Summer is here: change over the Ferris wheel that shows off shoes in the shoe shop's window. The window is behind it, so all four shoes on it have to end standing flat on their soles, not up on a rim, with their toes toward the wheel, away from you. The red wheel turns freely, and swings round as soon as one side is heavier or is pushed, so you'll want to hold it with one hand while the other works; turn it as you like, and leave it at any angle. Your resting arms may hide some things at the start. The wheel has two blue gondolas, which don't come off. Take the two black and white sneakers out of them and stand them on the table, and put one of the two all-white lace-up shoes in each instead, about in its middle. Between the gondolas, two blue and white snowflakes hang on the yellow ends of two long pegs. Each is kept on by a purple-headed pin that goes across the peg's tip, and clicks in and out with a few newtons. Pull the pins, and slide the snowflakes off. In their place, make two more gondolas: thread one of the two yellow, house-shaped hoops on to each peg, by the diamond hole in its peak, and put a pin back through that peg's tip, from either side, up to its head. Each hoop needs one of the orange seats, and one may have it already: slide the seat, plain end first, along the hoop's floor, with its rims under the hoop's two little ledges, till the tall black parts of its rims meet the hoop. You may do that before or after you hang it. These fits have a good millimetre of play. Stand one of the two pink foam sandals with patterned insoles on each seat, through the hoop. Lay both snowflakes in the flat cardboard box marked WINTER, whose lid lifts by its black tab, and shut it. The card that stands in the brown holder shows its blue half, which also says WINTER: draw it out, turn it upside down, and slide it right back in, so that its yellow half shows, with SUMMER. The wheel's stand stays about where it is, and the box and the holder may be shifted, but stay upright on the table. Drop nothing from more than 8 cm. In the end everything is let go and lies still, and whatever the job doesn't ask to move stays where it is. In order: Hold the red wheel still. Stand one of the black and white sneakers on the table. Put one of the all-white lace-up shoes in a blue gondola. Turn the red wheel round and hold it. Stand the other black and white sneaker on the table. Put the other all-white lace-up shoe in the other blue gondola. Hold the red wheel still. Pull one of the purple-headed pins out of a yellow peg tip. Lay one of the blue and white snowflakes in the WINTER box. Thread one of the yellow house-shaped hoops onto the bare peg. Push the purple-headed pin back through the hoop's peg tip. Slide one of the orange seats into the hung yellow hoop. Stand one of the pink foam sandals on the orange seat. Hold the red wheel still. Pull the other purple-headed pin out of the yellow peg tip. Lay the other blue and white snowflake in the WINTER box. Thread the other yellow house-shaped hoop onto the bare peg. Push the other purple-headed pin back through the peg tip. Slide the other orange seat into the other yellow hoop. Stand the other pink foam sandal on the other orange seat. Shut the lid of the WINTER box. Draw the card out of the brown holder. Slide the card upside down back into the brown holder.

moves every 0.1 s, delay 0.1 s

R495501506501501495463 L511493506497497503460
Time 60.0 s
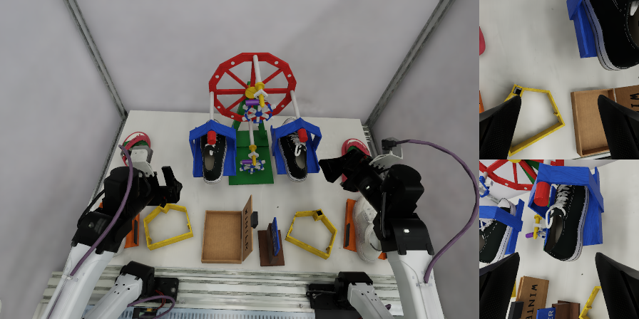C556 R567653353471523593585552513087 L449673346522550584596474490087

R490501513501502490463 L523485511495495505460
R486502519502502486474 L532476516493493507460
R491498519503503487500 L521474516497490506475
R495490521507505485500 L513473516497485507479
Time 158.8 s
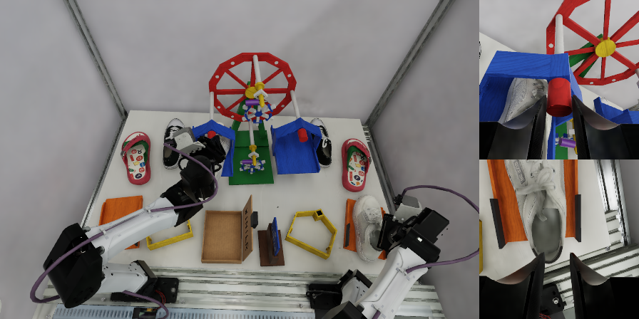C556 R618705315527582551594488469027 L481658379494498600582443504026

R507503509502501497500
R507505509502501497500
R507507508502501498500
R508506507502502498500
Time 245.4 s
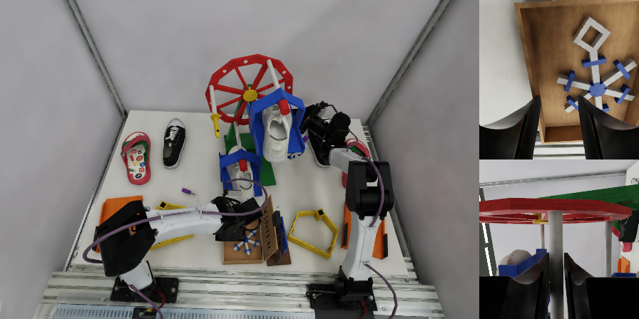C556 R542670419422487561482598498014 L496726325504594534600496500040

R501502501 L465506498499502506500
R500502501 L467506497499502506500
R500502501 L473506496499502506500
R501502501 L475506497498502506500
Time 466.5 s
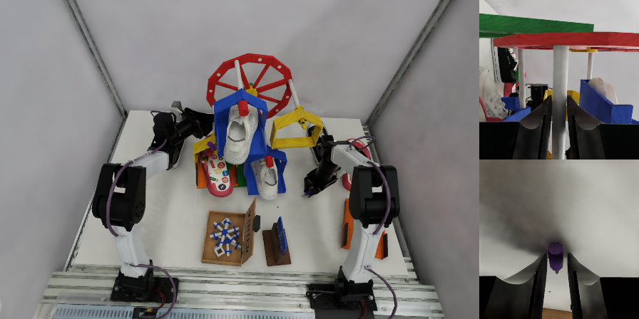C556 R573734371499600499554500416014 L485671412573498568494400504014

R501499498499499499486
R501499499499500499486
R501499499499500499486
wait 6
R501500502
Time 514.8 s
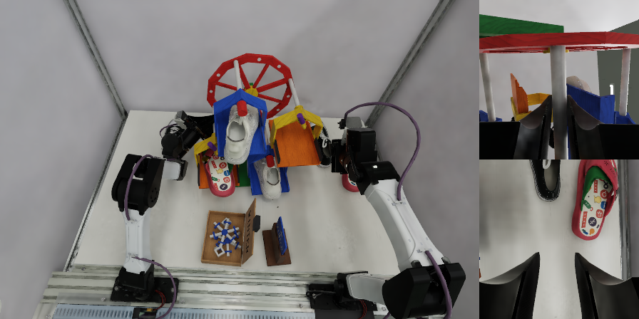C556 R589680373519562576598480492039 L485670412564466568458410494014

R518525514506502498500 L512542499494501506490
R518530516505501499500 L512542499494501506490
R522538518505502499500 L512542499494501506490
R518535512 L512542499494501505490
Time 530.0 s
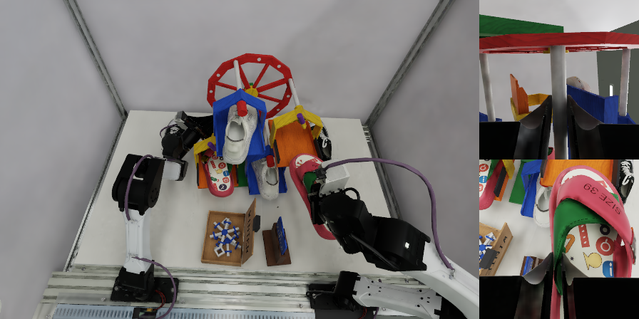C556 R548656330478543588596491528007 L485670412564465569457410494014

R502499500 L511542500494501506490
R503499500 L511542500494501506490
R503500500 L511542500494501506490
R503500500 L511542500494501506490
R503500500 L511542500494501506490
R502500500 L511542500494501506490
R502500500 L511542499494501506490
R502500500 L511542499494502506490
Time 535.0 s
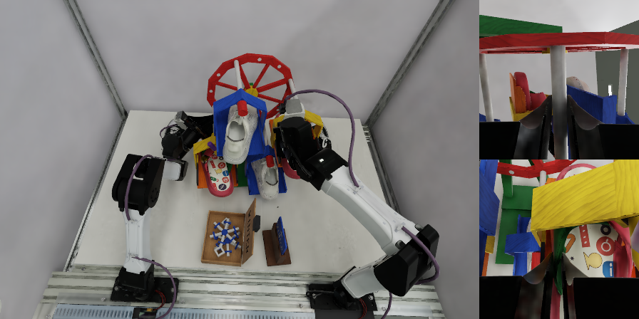C556 R536663381493545589599491513007 L485669412564465569457410494014

R499498500 L512543500494501507490
R499498500 L512543500494501507490
L512543500494501507490
L512543500494501507490
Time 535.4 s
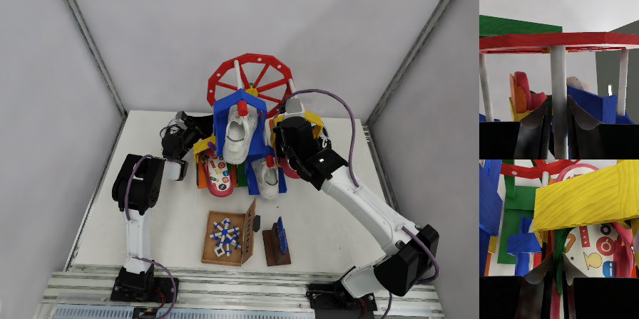C556 R536662381492545589599492513007 L485669412564465569457410494014

L512543500494501507490
L512543500494501507490
L512543500494501507490
R502500500 L512543500494501507490
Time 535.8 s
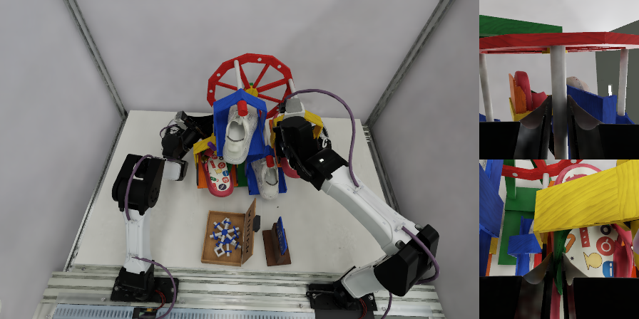C556 R536662381492544589599492513007 L485669412564465569457410494014

R502500500 L512543500494501507490
R502500500500501500518 L512543500494502507490
R502500500500501500518 L512543500494501507490
R502500499500501500516 L512543500494501507490
R502502498 L512543500494501507490
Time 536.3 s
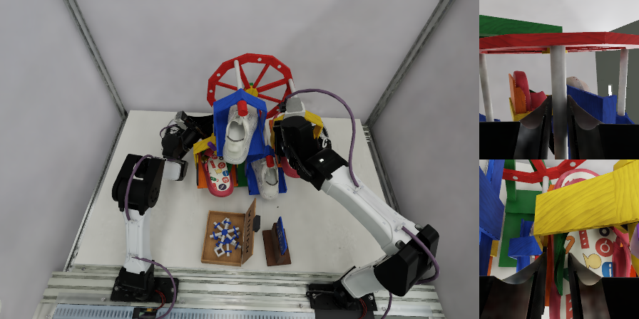C556 R536661382492543590599493512024 L485669412564465569457410494014

R501504497 L512543500494501507490
R501504497 L512543500494501507490
R501504497 L512543500494501507490
R502503494 L512543500494501507490
R502503492 L512543500494501507490
R504501477 L512543500494501507490
R505498464497499499500 L512543500494501507490
R504496452497498498500 L512543500494501507490
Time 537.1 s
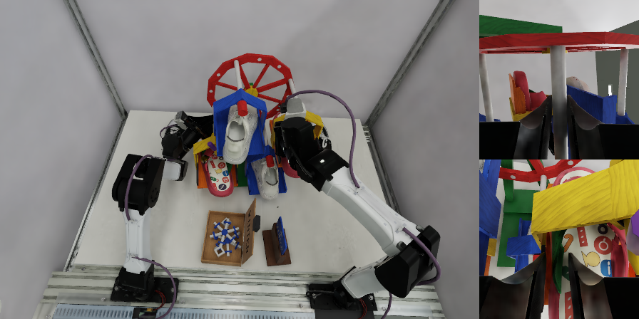C556 R537662379493544590599491512024 L485669412564465569457410494014

R503493450497497498500 L512543500494501507490
R502502453493494494500 L512543500494501507490
R500511457489491489500 L512543500494501507490
R497519460485488485500 L512543500494501507490
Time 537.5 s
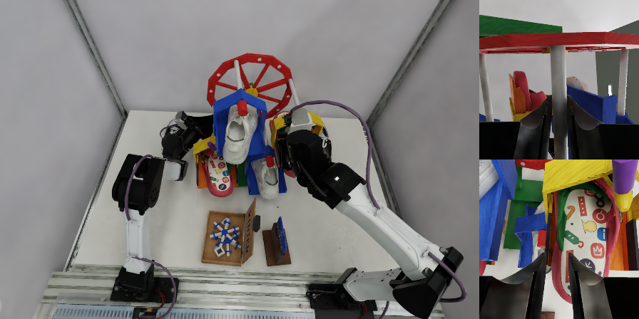C556 R537657365488545589598490518024 L485669412564465569457410494014

R495520460483485482500 L512543500494501507490
R493514460483482481500 L510536500493502513490
R492510460484480481500 L508529500493502520490
R491515460483479481500 L507522500492502526490
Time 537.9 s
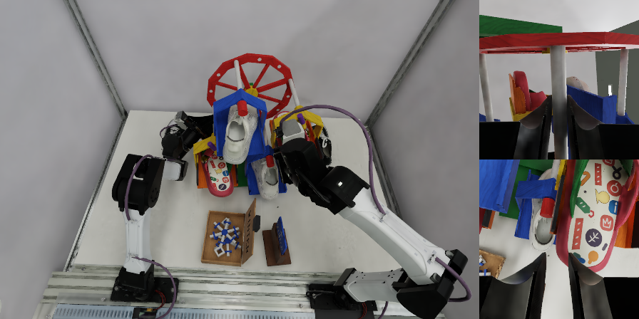C556 R535660355485558580593480532024 L485669412564466569458409495014

R492521459482478481500 L506516500491502532490
R493523460483477482500 L507514500491502534490
R493523460483476483500 L509513501491504534490
R492524461484475486500 L511513501491505534490
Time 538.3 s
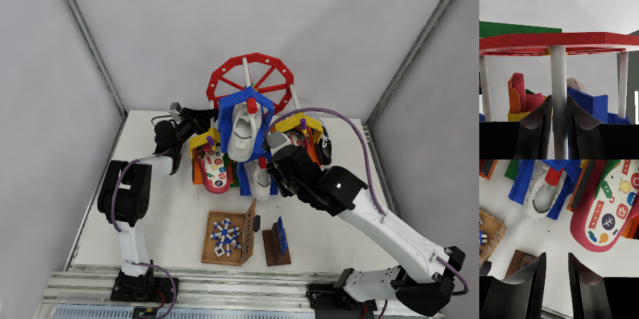C556 R533665344481571568581472552024 L484662412568484571480402497014

R491525462485474487500 L512514501491506533490
R491527462485473489500 L512523500491506526490
R492532462485472490500 L512533499492506519490
R494537461485471492500 L511541499492505513490
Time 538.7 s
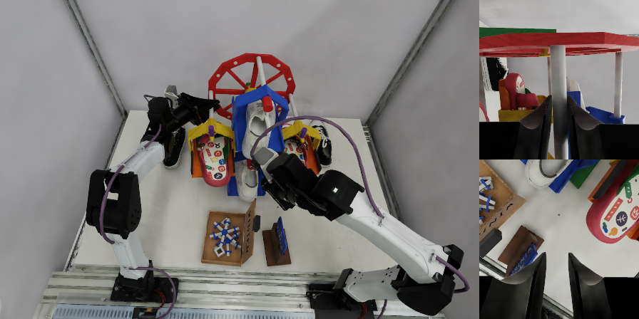C556 R530672336475580554565473571024 L484654413570499571500400498014

R495537461485470494500 L510545499492505510490
R493535461486469497500 L510546499492505509490
R489533463487469499500 L510546498492505509490
R487533464487469500500 L510546498492505509490
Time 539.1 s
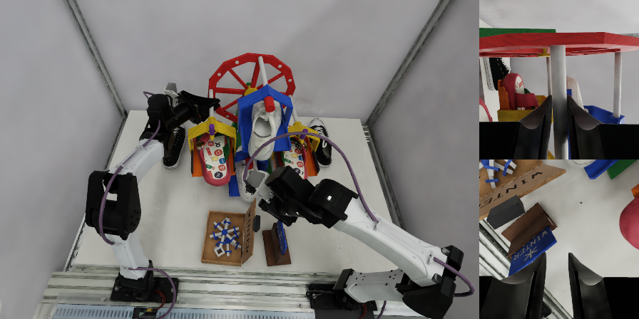C556 R531683326469588536544480587024 L484654413570499571501400498014

R485533465487468501500 L510546499492505509490
R485533465487468502500 L510546499492505509490
R486533464487468502500 L510546499492505509490
R482529465488469503500 L510546498492505509490
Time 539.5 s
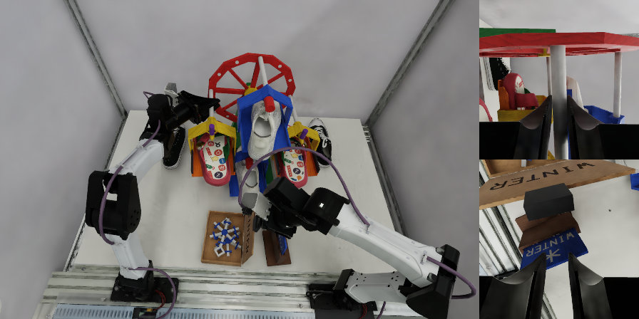C556 R529694318464592517520490597024 L484654413570499571501400498014

R479525467488471503500 L510546499492505509490
R466516474491477503500 L510546499492505509490
R457511481492483502500 L510546498492505509490
R463507486493488501500 L510546498492505509490
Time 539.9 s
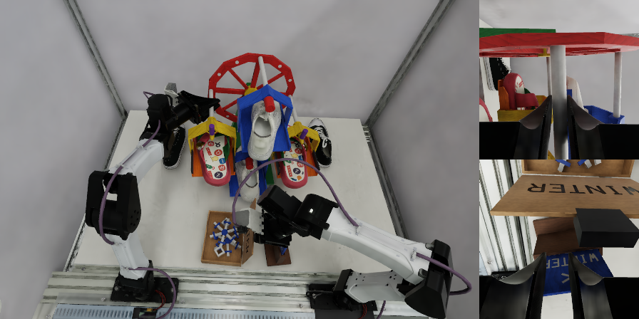C556 R523700312462593502499498600024 L484654413570499571501400498014

R458496493496493503500 L510546499492505509490
R454489496497495504500 L510546499492505509490
R453488496497496504500 L510546499492505509490
R451495496497498503500 L510545499492505509490
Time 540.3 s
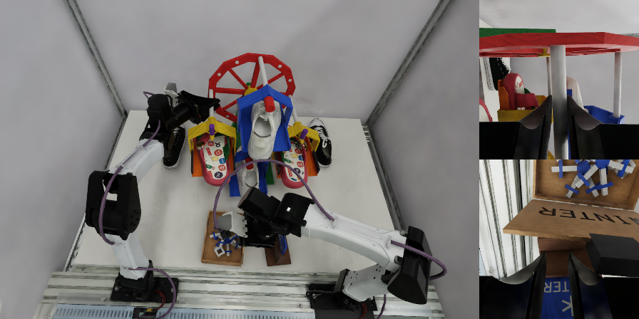C556 R510699312461592499493498600024 L484654413570499571501400498014

R454501496496500501500 L510545498492505509490
R457502496497500501500 L510545498492505509490
R456509497 L510545499492505509490
R457514497 L510545499492505509490
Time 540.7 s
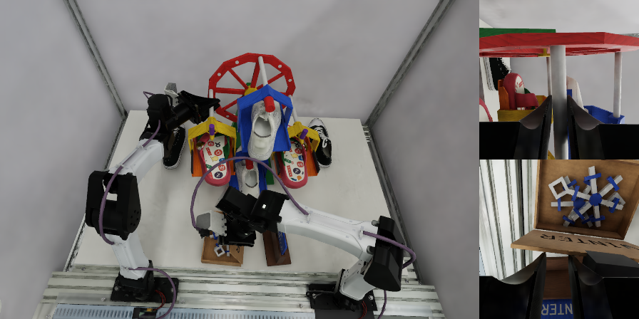C556 R498701312461592497492500600024 L484654413570499571501400498014

R461515497 L510545499492505509490
R461522497 L510545498492505509490
R465524497 L510545499492505509490
R467525497 L510545499492505509490
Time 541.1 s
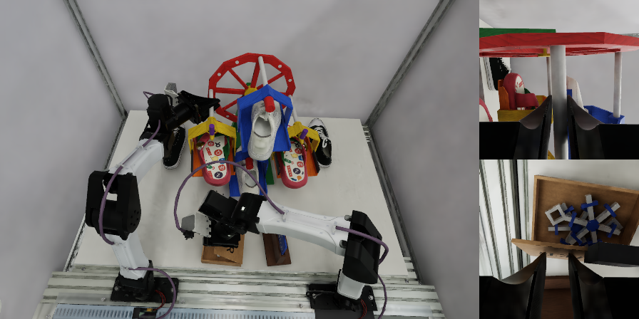C556 R489707313462592498493500600024 L484654413570499571501400498014

R474517496498500502500 L510545499492505509490
R478514496498500503500 L510545499492505509490
R481512495498499503500 L510545499492505509490
R482513495498499503500 L510545499492505509490
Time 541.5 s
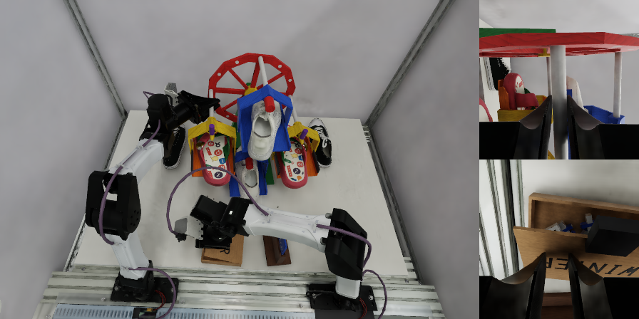C556 R484713314461592498494499600024 L484654413570499571501400498014

R485516494 L510545499492505509490
R488516492 L510545499492505509490
R490515492 L510545499492505509490
R492515491497499499500 L510545498492505509490
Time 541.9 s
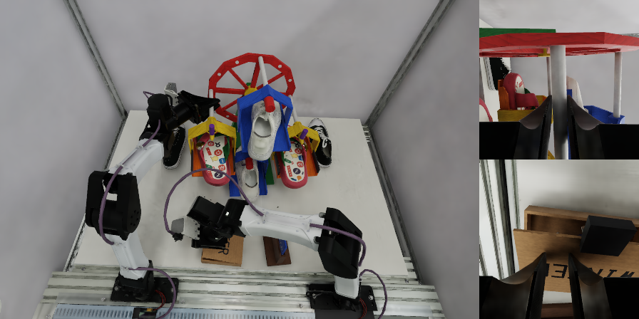C556 R481716315459591499494499600024 L484654413570499571501400498014

R494516491497499499500 L510545499492505509490
R495518491497499498500 L510545499492505509490
R496515491497499498500 L510545499492505509490
R498514490497499498500 L510545498492505508490
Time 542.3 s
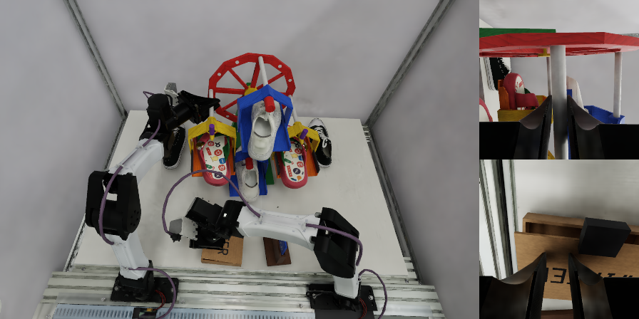C556 R479718315458591499494498600024 L484654413570499571501400498014

R499512490497499498500 L510545498492505508490
R500511490497499498500 L510545499492505508490
R501511490496499497500 L510545499492505509490
R502511490496499497500 L510545498492505508490
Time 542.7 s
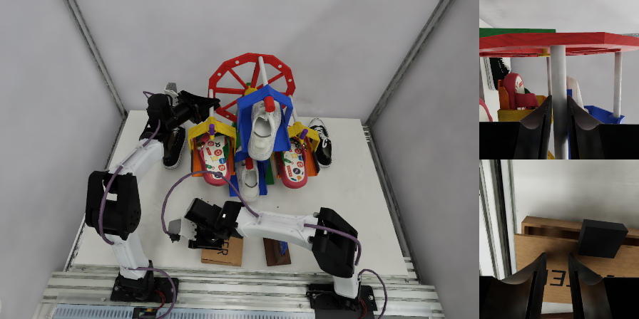C556 R478718315458591499494498600024 L484654413570499571501400498014

R502510490496499497500 L510545499492505508490
R502507492497499498500 L510545499492505508490
R502503494497499499500 L510546499492505509490
R502501496 L510545499492505508490
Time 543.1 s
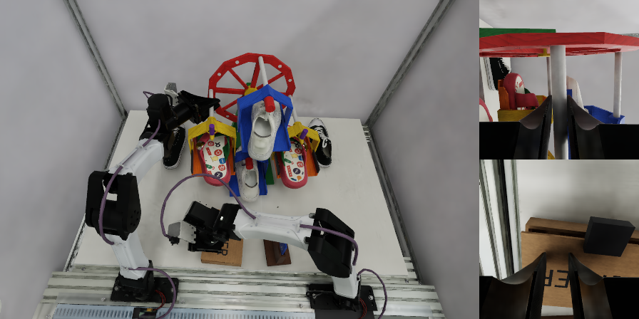C556 R478721313460591497493500600024 L484654413570499571501400498014

R501500498 L510545498492505508490
L510545499492505508490
L510545499492505508490
R502500501 L510545498492505508490
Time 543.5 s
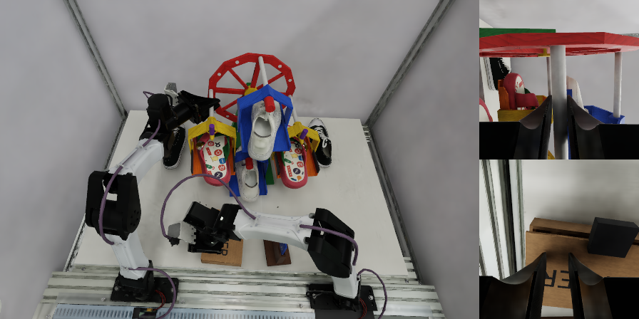C556 R478721312459591496493501600024 L484654413570499571501400498014

R502500501 L510545499492505508490
L510545498492505508490
L510545499492505508490
R500503502 L510545499492505508490
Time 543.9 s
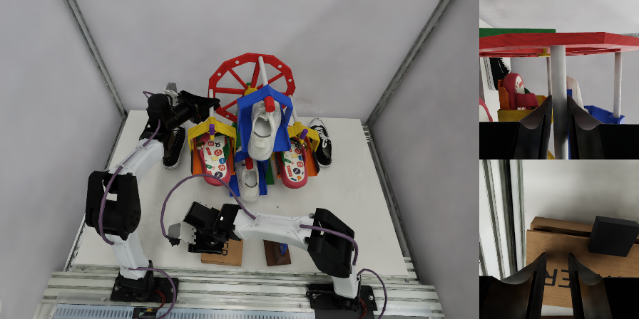C556 R478721312460592495493502600024 L484654413570499571501400498014

R500506502 L510545499492505508490
R499507502 L510545499492505508490
R499509502 L510545499492505508490
R497509503 L510545499492505508490
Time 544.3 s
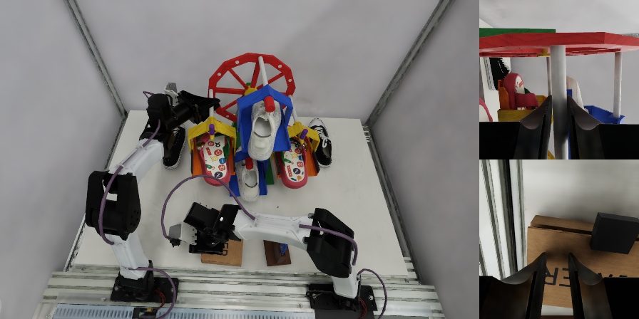C556 R479722312462592495493503600024 L484654413570499571501400498014

R496507503 L510545498492505508490
R495507504 L510545499492505508490
R500500500500500500500 L510545499492505508490
L510545499492505508490
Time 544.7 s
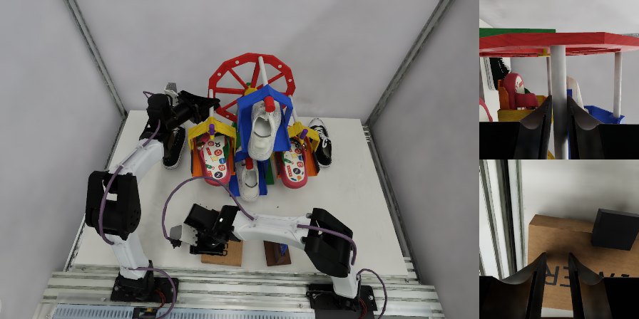C556 R480724312462592495493503600024 L484654413570499571501400498014

L510545499492505508490
L510545499492505508490
R502478500500501500516 L510545499492505508490
R504456501500502500516 L510545499492505508490
R518443504502508501512 L510545499492505508490
R529432508504514504500 L510545498492505508490
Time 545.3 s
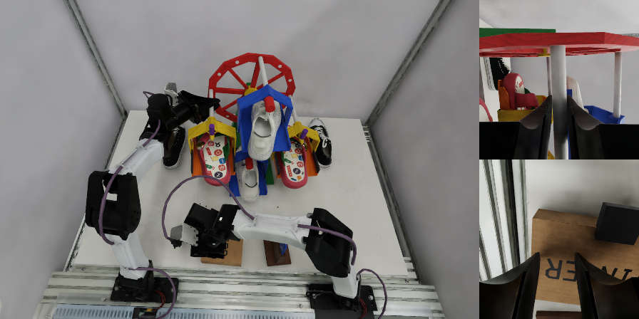C556 R481720311465593493494505600039 L484654413570499571501400498014

R547431511506520504500 L510545499492505508490
R558435513507525504500 L510545499492505508490
R564445516506528502500 L510545499492505508490
R566453516506529501500 L510545498492505508490
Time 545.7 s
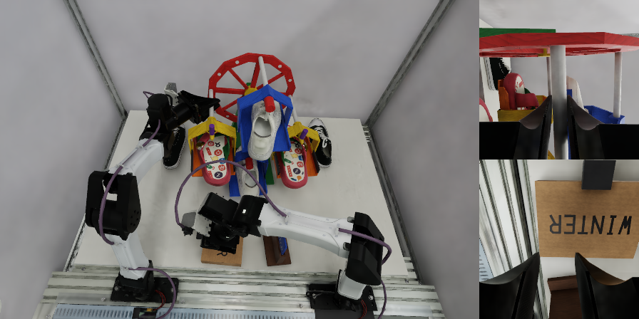C556 R495700312460591504512501599039 L484654413570499571501400498014

R566456515505530500500 L510545499492505508490
R567457514506530500500 L510545499492505508490
R567456514506530500500 L510545499492505508490
R567458513506530500500 L510545499492505508490
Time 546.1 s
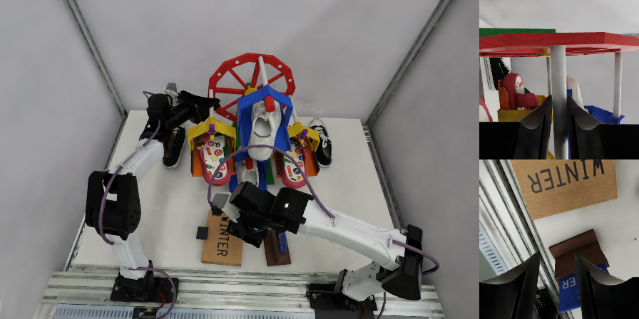C556 R513687315461590518538498593039 L484654413570499571501400498014

R563465511506530500500 L510545498492505508490
R557469509506529500500 L510545499492505508490
R539478507505521500500 L510545499492505508490
R531485506506522501500 L510546499492505508490
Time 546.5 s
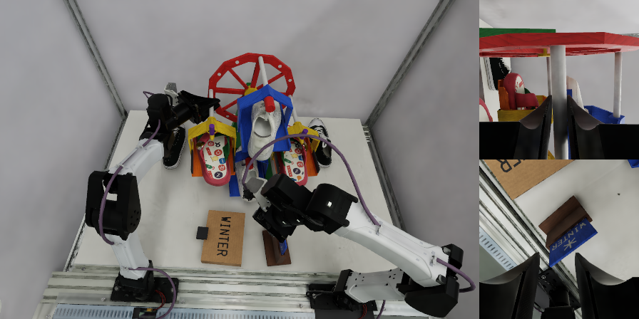C556 R529678316467590530560496580039 L484654413570499571501400498014

R525489505507523503500 L510545499492505508490
R521497502509527505500 L510545499492505508490
R518504500511529506500 L510545499492505508490
R511511497512529506500 L510545499492505508490
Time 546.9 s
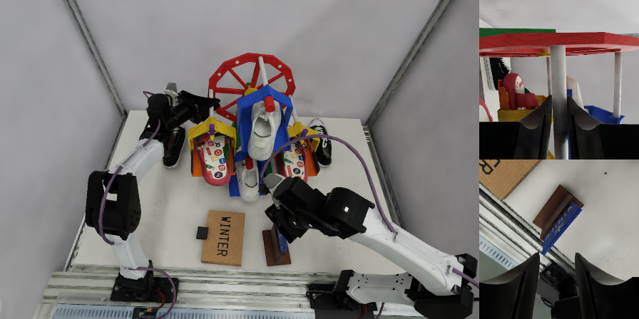C556 R536679315473588538575494566039 L484654413570499571501400498014

R503513499513530508500 L510545498492505508490
R499514503514532510500 L510545499492505508490
R498513504515533511500 L510545499492505508490
R498504508513526511500 L510545499492505508490
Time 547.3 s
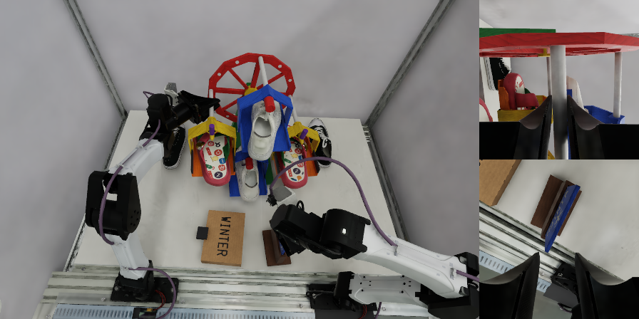C556 R537687310482585549588491547039 L484654413570499571501400498014

R498501509513524511500 L510545499492505508490
R498501509513523511500 L510545499492505508490
R498503506513521509500 L510545499492505508490
R499501507511516507500 L510545499492505508490
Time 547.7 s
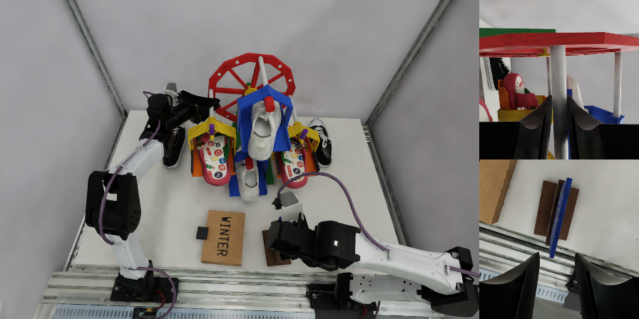C556 R537690309487581557595494530039 L484654413570499571501400498014

R500499509510515506500 L510545498492505508490
R502500509509514505500 L510545498492505508490
R502502506509513504500 L510545499492505508490
R503504505509513502500 L510545499492505508490
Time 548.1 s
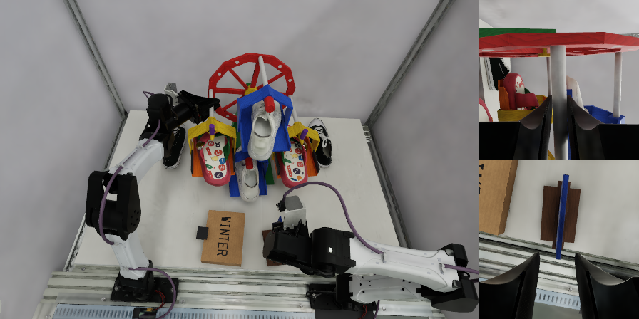C556 R536692309489578561598499518039 L484654413570499571501400498014

R505504505509513502500 L510545499492505508490
R505502506509511501500 L510545499492505508490
R506499508509508501500 L510545499492505508490
R506496509508506500500 L510546499492505508490
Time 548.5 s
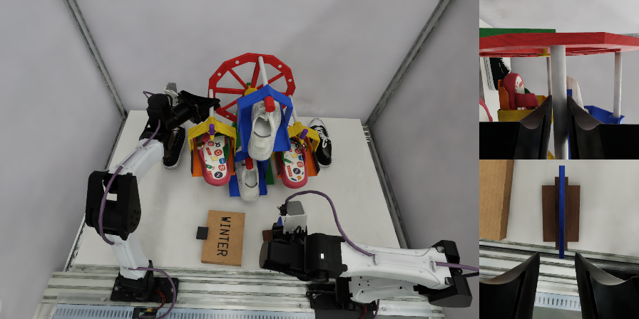C556 R535694307494577564600500510039 L484654413570500571501400498014

R506495509508504499500 L510545498492505508490
R506495509507502499500 L510545498492505508490
R505495508507501498500 L510546499492505508490
R505496507506501498500 L510546499492505508490
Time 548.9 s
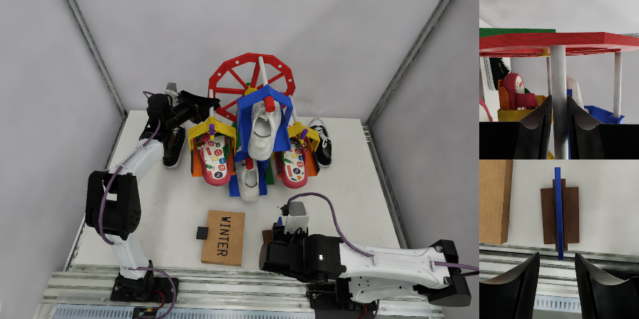C556 R536694308495575566600500507039 L484654413570500571501400498014

R504496506505501499500 L510545499492505508490
R502497504503500499500 L510545499492505508490
R501499502 L510545498492505508490
L510545499492505508490
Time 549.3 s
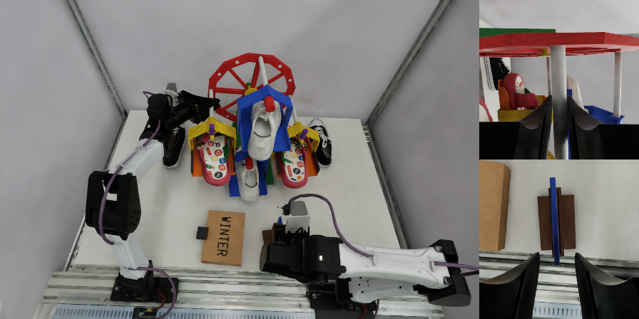C556 R537693310496572569600499506039 L484654413570500571501400498014

L510545499492505508490
L510545499492505508490
L510545499492505508490
R499513500499498501500 L510545498492505508490
R498523501499496501500 L510545499492505508490
R497524501499496501500 L510545499492505508490
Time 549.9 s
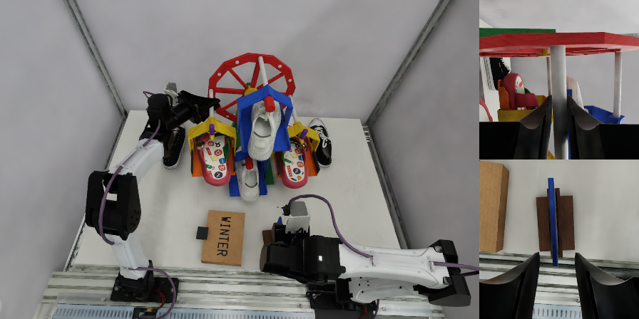C556 R538697310497572569600497507039 L484654413570500571501400498014

R491519504499496503500 L510545499492505508490
R487514507499497505500 L510545498492505508490
R488514508498497505500 L510545499492505508490
R489510507498498505500 L510545499492505508490
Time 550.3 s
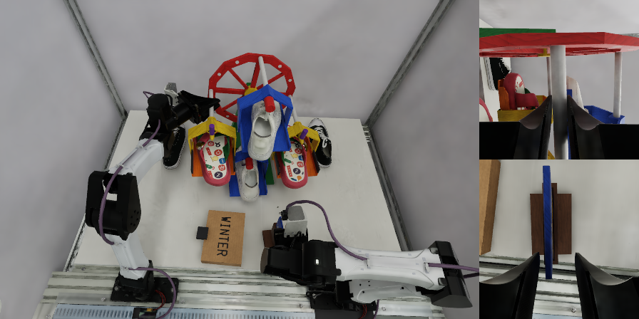C556 R539703311497572569599495510039 L484654413570500571501400498014

R488507505498498505500 L510545499492505508490
R488506505498498504500 L510545499492505508490
R490507505497499504500 L510545498492505508490
R491508506497499503500 L510545498492505508490
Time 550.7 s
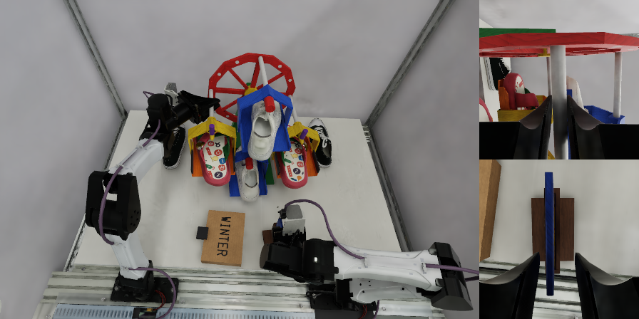C556 R538705313495571570599496511039 L484654413570500571501400498014

R491509506497499503500 L510545498492505508490
R491508505497498503500 L510545499492505508490
R491506503497498503500 L510545499492505508490
R491504501497498503500 L510545499492505508490
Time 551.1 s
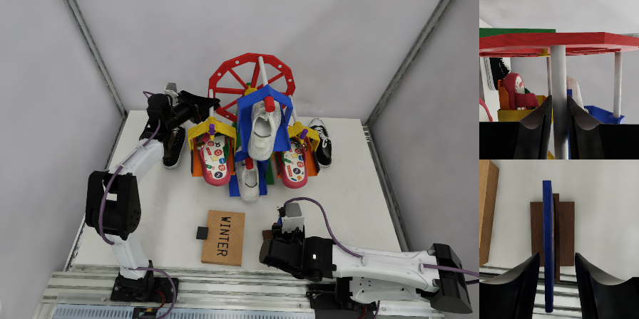C556 R538707315495572570599497511039 L484654413570500571501400498014

R491503500497499503500 L510545499492505508490
R492502499497499503500 L510545499492505508490
R494502499498499502500 L510545499492505508490
R496502499 L510545498493505508490
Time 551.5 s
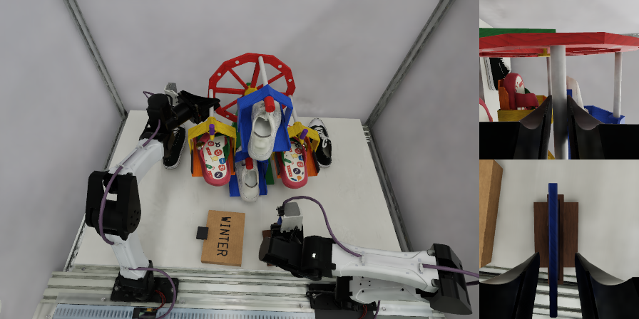C556 R536707315493573568599499512039 L484654413570500571501400498014

R498501500 L510546499492505508490
L510545498492505508490
L510545499492505508490
L510546499492505508490
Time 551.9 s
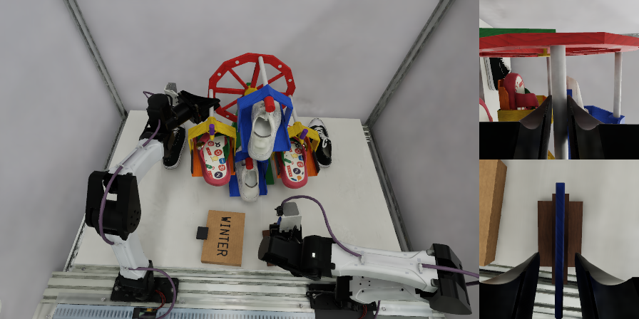C556 R535707315492573568599500512039 L484654413570500571501400498014

L510545499492505508490
R501500500500501500460 L510545498492505508490
R501500500500501500460 L510545499492505508490
R501500500500501500475 L510545499492505508490
R500500500500500500495 L510545499493505508490
